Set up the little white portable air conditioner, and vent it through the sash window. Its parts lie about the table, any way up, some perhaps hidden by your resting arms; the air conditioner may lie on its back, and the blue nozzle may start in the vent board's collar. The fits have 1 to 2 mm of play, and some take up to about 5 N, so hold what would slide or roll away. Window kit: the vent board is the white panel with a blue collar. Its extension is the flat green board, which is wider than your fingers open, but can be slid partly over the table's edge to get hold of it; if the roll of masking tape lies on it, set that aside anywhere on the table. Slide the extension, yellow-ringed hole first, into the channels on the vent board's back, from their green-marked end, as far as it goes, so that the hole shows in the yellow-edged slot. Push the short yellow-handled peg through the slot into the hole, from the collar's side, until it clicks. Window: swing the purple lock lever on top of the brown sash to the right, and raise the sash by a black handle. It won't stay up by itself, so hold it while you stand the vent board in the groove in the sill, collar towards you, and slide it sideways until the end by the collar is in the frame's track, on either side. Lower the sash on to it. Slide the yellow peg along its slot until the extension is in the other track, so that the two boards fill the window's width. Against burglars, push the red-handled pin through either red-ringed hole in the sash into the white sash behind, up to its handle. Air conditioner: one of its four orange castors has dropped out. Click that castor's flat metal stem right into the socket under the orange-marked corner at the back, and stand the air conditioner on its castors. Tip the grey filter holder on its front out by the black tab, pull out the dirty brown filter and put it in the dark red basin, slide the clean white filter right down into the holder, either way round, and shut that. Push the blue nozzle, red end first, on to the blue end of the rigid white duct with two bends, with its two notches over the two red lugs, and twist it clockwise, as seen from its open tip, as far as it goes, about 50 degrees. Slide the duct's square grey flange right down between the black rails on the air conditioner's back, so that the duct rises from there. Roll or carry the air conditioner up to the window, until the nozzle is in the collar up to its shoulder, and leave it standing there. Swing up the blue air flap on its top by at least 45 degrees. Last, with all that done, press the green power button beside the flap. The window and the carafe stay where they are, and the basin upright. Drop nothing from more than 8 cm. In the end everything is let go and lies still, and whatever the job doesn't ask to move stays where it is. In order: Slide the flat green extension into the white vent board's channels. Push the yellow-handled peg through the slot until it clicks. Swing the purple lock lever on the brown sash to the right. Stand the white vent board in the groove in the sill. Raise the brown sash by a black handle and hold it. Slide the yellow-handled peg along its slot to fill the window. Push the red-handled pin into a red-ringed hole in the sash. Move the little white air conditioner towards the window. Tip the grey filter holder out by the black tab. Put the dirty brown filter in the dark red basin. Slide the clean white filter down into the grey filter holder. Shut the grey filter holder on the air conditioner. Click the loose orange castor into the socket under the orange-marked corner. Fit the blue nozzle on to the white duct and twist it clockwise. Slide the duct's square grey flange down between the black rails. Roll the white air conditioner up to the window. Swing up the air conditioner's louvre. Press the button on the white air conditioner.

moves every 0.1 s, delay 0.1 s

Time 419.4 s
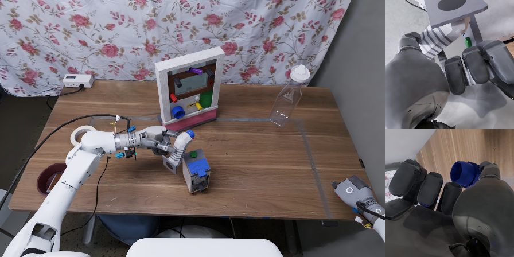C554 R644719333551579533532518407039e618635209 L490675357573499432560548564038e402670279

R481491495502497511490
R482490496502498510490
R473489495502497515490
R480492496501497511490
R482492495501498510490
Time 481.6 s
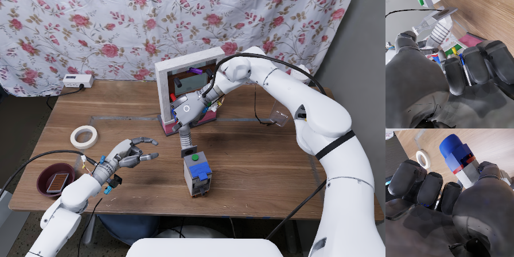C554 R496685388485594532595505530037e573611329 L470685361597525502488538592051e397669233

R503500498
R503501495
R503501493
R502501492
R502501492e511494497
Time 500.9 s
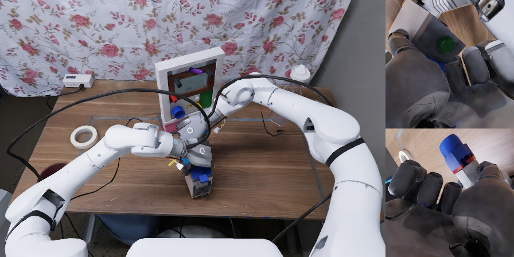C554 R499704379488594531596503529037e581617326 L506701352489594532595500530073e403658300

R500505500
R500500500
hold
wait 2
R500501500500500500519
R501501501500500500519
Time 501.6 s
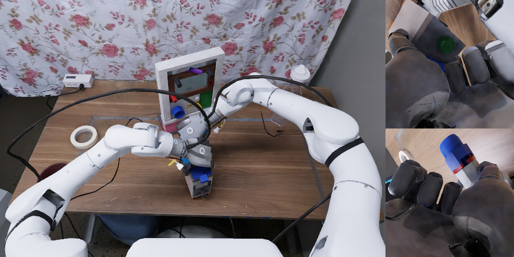C554 R499704379488594531596503529037e581617326 L506701352489594532595500530073e403658300

R501500501500500500516
R501500502
R501500501
hold
hold
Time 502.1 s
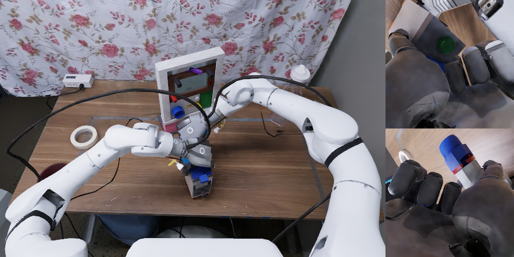C554 R499704379488594531596503529049e581616326 L506701352489594532595500530073e403658300

hold
R502485499
R503470497
R502467498
R503469502499504502500
R506471506496508502500
R510476515494512503500
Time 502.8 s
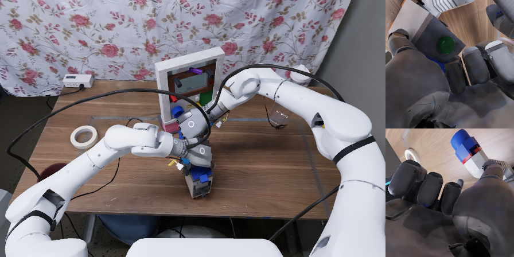C554 R500693378488595529597505525049e584612326 L506701352489594532595500530073e403658300

R510482521493516504500
R513488523492518504500
R513490522491517504500
R513490522491517504500
R512489521492518504500
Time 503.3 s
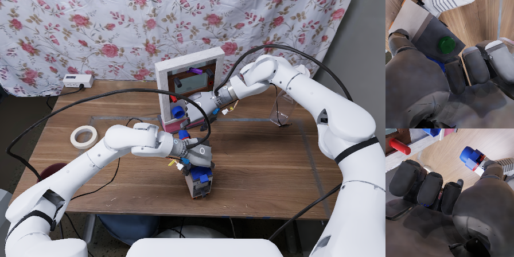C554 R505684387487597519599514497049e585611325 L506701352489594532595500530073e404658300

R510491518493515504500 L505496513500497500490
R511494515494512503500 L509491526501494500490
R509495512495510502500e501496500 L511488530501494500490
R506497508496507501500e501495500 L509487523501496499490
R510497512496509501500 L506490521501497499490
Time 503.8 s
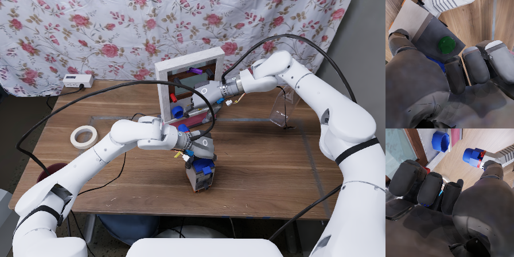C554 R508680394484598510595519474049e585612325 L509700360486594531593502537073e407658304

R508494513495511502500 L504494519
R509495512495510502500 L503496518501498499490
R509499508497507501500 L503495513
R506499507497506501500 L501496509
R505498506497505501500 L500497508
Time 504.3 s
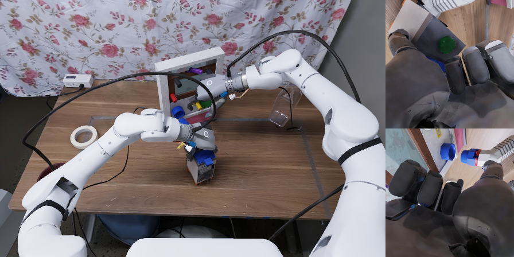C554 R511677399482598506589519459049e586611324 L509700367485594530592501540073e410657307

R505498507497505501500 L499498508
R504498506497505501500 L500498507
R503499505497505501500 L500498507
R504499506497506501500 L500499507
R505500504498504501500 L500498505
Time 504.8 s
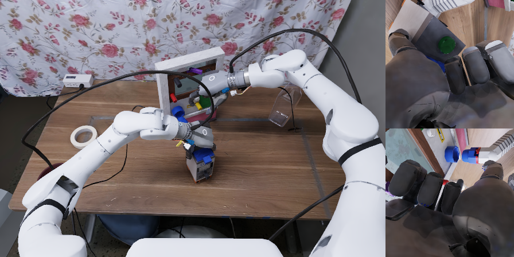C554 R512675402480598503585519450049e587612324 L509701370486594531592501540073e411657308

R503501501 L501498502
L501498500
L501498500
L501498500
L501498500
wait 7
L499499504501501500490
L497500507
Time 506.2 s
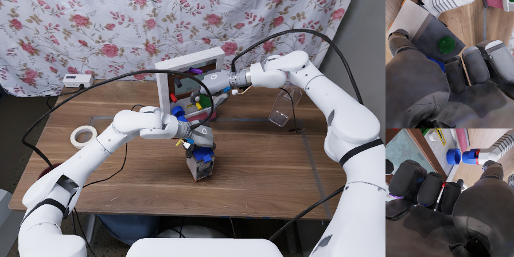C554 R513675402479598502583519448049e587612324 L509701370486594531592500539073e411656308

L496500508
L495500508500500501490
L496500508
L496500509501501500490
L497500506
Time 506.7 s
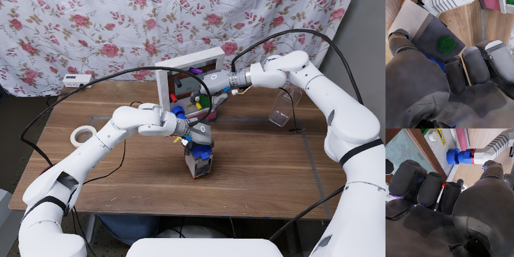C554 R513675402479598502583519448049e587612324 L507701374486594532592500538073e411655309

L498500503
L498501502
L498501502
L498500501
L498500501
L498501501
L498500501
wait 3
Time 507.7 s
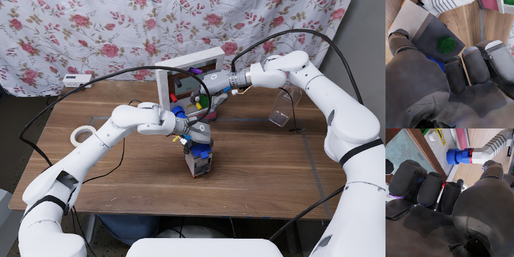C554 R513675402479598502583519448049e587612324 L507701374487594533593500537073e411655310

L500502500
L499503500
L499503500
L500502499
L500502499
L500502498
L500502498
L500502499
L500502499
L501502498
L500502499
L499502501
L498502504
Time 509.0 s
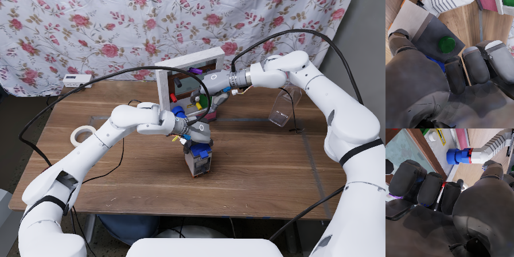C554 R513675402479598502583519448050e587612324 L506701375487593533593500538073e411654310

L497502506
L497501507
L498501506
L498502506
L498502505
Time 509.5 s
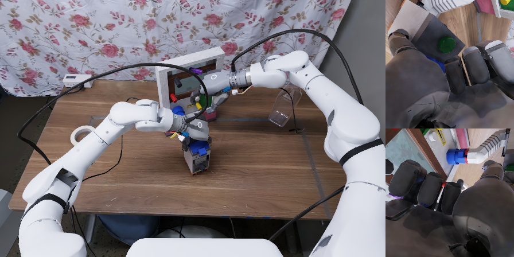C554 R513675402479598502583519448050e587612324 L505701378487594533593499538073e411654311

L498501504
L499501503
L499502503
L499502503
L499501503
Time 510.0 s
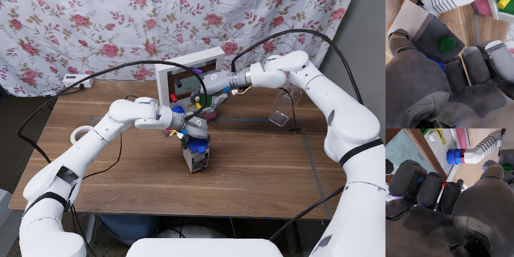C554 R513675402479598502583519448050e587612324 L504701380487594533593499538073e412653312

L499501502
L499502503
L499502502
L499501501
L500501501
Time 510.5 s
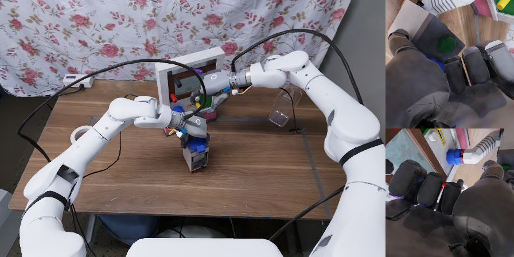C554 R513675402479598502583519448050e587612324 L504701381487594533593499537073e412652312

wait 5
L499502501500500501524
L498501501500500501524
L498501501500499501521
L498500500
hold
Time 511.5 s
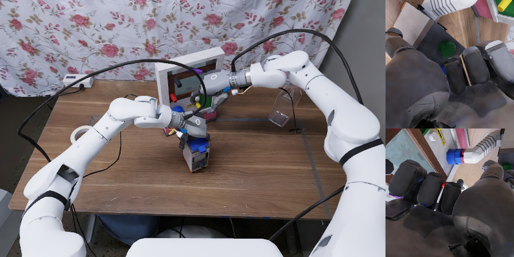C554 R513675402479598502583519448050e588612324 L503702381486593533593500538091e412652312

hold
hold
hold
R500494495504505502460 L502485496
R500488491508510503460 L504471491
R502486486508509504474 L505468493
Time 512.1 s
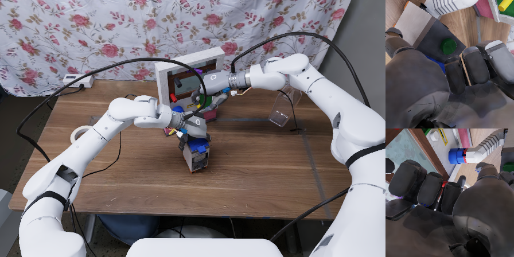C554 R513675403479597506581521445018e593612320 L504699379486594531592501538091e411652312

R499481482510510505492 L503468494502499498500
R498479482512513505500 L500469491501497496500
R499478479512514506500 L494477492502492493500
R497480477512514506500 L488489494502488490500
R498482477512513506500 L484500492501486488500
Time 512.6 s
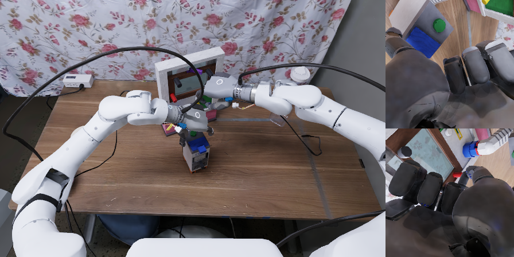C554 R514666397475592531564539434000e616612301 L504685375491594533589493545092e406651308

R497483475512512506500 L483504491501486487500
R497488473514511504500 L482505491500485487500
R497493469514509502500 L482505491500485487500
R496498465514507501500 L482505491501485487500
R498501465515506500500 L482506490501485487500
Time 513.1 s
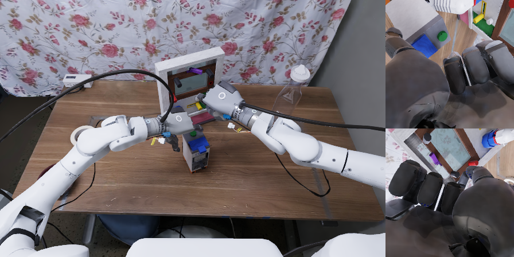C554 R513657387479577560548561437000e623617287 L496685373504594534571473565092e394658286

R498507462515505499500 L482506490500486487500
R499511461515504497500 L482506490500486487500
R499513461514504497500 L479506490500485487500
R500514463514505497500 L478507489500485487500
R499517468512503497500 L472508487500487489500
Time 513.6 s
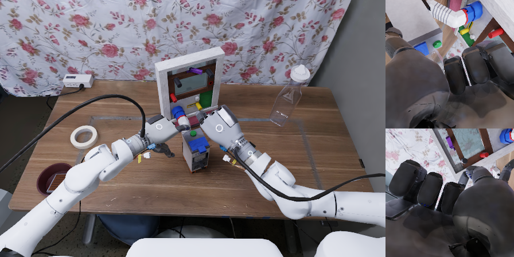C554 R513654370489552585548577459000e624628281 L487686370517590539544457579092e389661263

R500522474510502496500 L467508485499488490500
R502518484508502497500 L471507488499491493500
R502518489507501497500 L470506488500492494500
R502517492508501495500 L467504488500492493500
R502519492509501494500 L462506486500491493500
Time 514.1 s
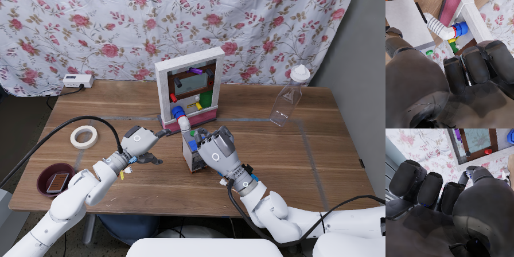C554 R512660360493534594552581474000e622638281 L473687365524587544523451584092e388660243

R501513496506500496500 L474506491500494496500
R502516499505500495500 L473507491499494496500
R501516499508499494500 L469503490500493494500
R502522500509498493500 L461505488500491493500
R502516501506499495500 L473505491500494496500
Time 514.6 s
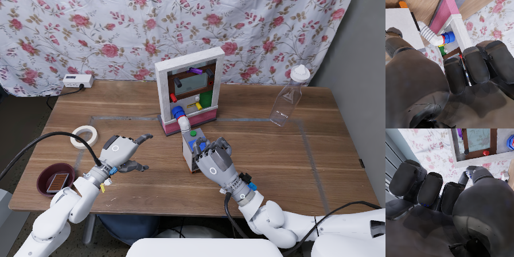C554 R512667358495521598561578486000e619643281 L459688360528584547508449586092e390657228

R502516501506499494500 L473506491500494496500
R501517501508498493500 L469503489500493494500
R502523502509499492500 L461506488500491493500
R502515502506500495500 L473505492500494496500
R502520502508499493500 L488504496499497498500
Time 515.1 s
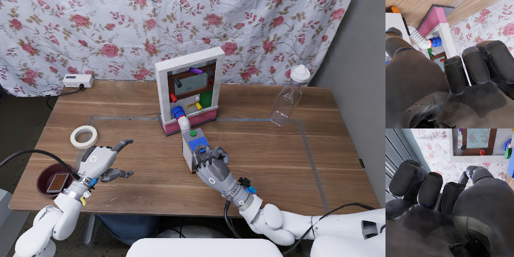C554 R512676358493509599570572498000e617648282 L445690355530581551494449586092e394655216

R501526501513497490500 L498500499
R502536503515497487500
R503537503515497487500e488523496
R503534504513498488500e488522494
R504529504511499490500
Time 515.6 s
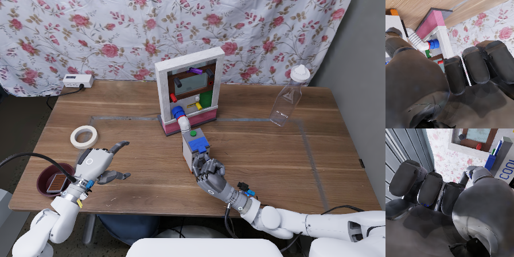C554 R512690357487488598581555518000e612655282 L443691354530581551492449586092e394655215

R503522503509499493500
R503512503505499496500
R502510503504500497500
R501509501505499496500e495510492
R501510502505499496500e495511491
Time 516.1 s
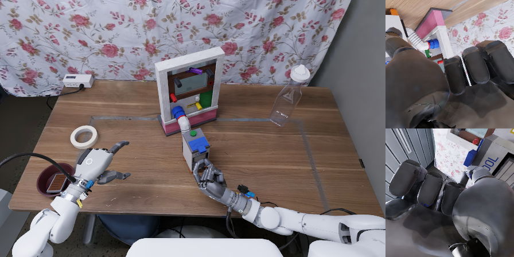C554 R512698358482477596586543527000e608661282 L443691354530581551492449586092e394655214

R503509502504500497500
R502507502503500498500
R501506501503500498500
R501506501504500497500
R501505501503500498500e496509491
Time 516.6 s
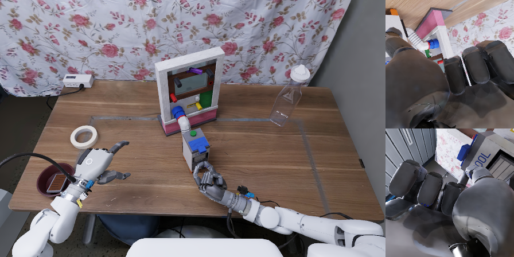C554 R512703358479472594588536530000e606665280 L443691354530581551492449586092e394655214

R501502502e498507491
R502501502
R502500502
R501499501
hold
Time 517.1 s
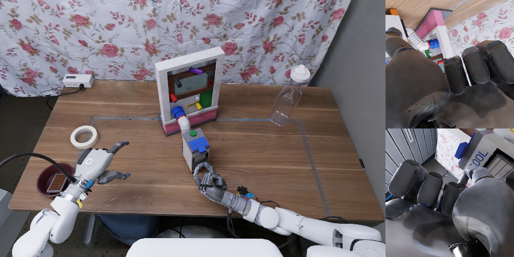C554 R512704358479471593589535531000e605666278 L443691354530581551492449586092e394655214

hold
R498493510
R495488519
R494483521
R493482517501499499500
R495481509
R498480505e509493495
